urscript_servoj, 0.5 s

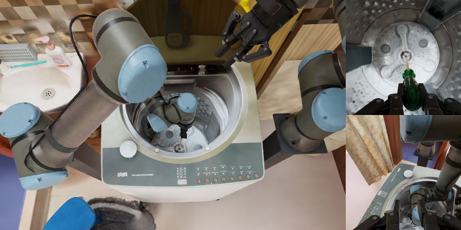R joints -8 -49 -130 -53 113 -25, 77 -122 362, -30 64 -71, 91 42 0, 32. L joints -152 -145 -117 -9 90 -147, 116 -37 -252, 1 4 -100, 99 -10 1, 27. Camera -274 5 824, 40 1 -92, -3 -100 -2
servoj([-0.1383, -0.8545, -2.2649, -0.9263, 1.9653, -0.4406]) # right
rq_move(163) # right
servoj([-2.6595, -2.5324, -2.0464, -0.1567, 1.5793, -2.5584]) # left
rq_move(176) # left

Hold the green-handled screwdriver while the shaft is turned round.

rq_move(162) # right
servoj([-2.6594, -2.5417, -2.0422, -0.1516, 1.5792, -2.5582]) # left
rq_move(255) # left
